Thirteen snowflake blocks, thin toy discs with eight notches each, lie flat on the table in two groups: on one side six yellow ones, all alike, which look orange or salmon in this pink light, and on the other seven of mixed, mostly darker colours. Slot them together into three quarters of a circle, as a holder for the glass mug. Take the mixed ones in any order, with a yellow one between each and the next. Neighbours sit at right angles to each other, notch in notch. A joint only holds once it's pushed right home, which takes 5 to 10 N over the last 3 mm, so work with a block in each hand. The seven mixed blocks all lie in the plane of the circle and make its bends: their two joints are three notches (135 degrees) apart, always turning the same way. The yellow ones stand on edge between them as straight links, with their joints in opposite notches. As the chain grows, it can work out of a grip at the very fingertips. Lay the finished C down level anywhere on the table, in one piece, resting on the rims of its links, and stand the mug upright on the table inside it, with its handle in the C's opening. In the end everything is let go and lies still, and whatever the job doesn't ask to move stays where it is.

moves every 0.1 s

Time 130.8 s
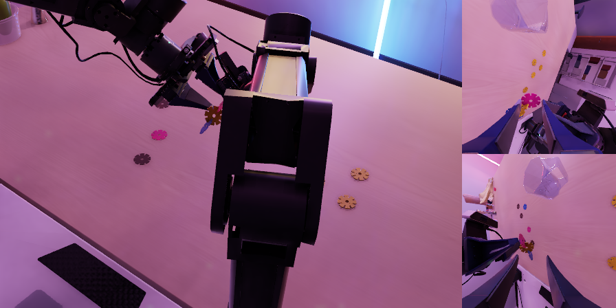C541 R498638429470572562556566450045 L491641440574564480564424489031

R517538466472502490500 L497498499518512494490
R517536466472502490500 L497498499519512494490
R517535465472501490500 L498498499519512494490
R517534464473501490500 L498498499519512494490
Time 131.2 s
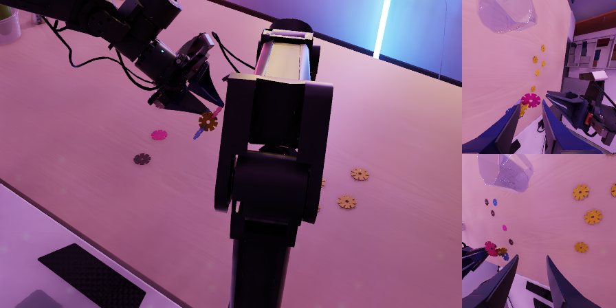C541 R504647421481589542561545434045 L489642437573565480556426464031

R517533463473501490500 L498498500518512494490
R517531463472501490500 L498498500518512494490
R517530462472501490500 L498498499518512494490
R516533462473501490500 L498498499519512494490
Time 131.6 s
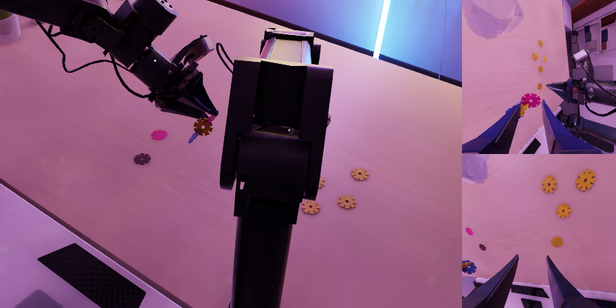C541 R510655414492598519563520425045 L487644435573566480545433441031

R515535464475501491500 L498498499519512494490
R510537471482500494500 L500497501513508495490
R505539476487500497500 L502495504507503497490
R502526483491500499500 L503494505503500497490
